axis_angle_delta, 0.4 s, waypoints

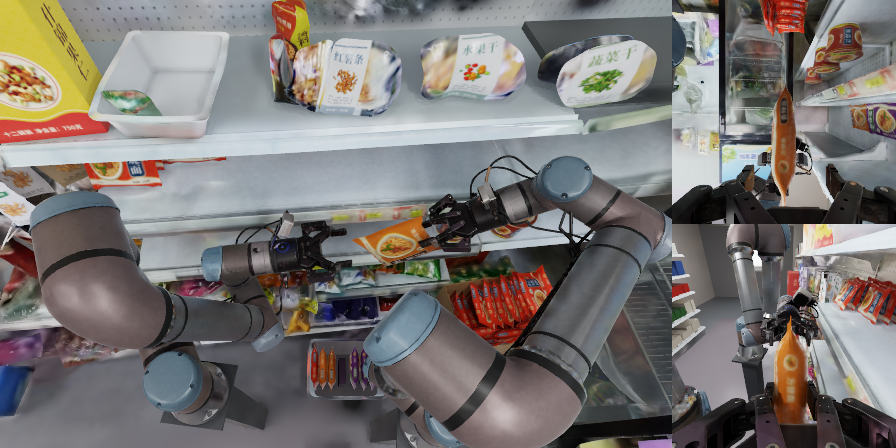R 338 -209 1342, -21 85 -48, 97 24 0, 38. L 305 -47 1309, 25 -97 3, 97 25 0, 77. Camera -89 -44 2042, 52 4 -85, 11 -99 3

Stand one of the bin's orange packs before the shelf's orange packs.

right position: 0.1 -0.2 1.0; rotation: 0.96 0.15 0.24 1.3; gripper: 0.0
left position: 1.4 -7.2 -0.9; rotation: -0.81 -0.30 -0.49 1.3; gripper: 2.9
